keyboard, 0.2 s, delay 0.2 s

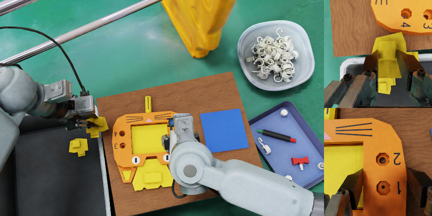R 47 1023 303, -5 88 47, 99 0 10, 55. L -186 984 331, 44 89 7, 15 0 -99, 23. Camera 1193, 0 94 35, 100 0 0

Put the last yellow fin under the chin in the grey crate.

R> x15 L> a31 f15 s21 q1 j1 x15
